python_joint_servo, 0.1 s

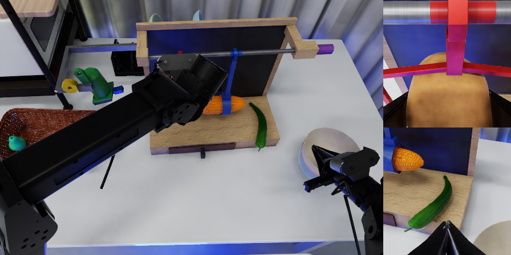R joints -25 39 26 -13 -41 -19, 270 -305 184, 89 31 -35, 33 -94 0, 0. L joints -47 115 109 -41 -42 -36, 432 1 226, 82 7 -57, 9 -100 0, 61. Camera -4 -4 699, 55 -4 -84, -3 -100 3
right.servo_j([-0.442, 0.677, 0.449, -0.231, -0.724, -0.323])
right.gripper.move(0.000)
left.servo_j([-0.829, 2.005, 1.898, -0.723, -0.735, -0.624])
left.gripper.move(0.061)

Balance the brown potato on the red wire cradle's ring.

left.servo_j([-0.819, 2.014, 1.885, -0.685, -0.713, -0.599])
left.gripper.move(0.051)
